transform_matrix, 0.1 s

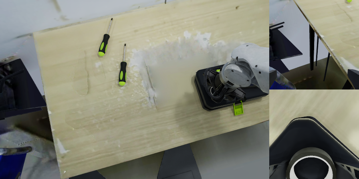R 361 -340 84, 0 1 -100, 77 64 0, 50. L 251 397 151, 74 -33 -58, -39 -92 2, 80. Camera 162 16 962, 30 -8 -95, -25 -97 0
right matrix: -0.644 0.765 0.000 0.361 0.765 0.644 0.005 -0.340 0.004 0.003 -1.000 0.084; gripper: 0.050
left matrix: 0.544 -0.390 0.743 0.251 -0.211 -0.920 -0.329 0.397 0.812 0.023 -0.583 0.151; gripper: 0.080

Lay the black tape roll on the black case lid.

right gripper: 0.063
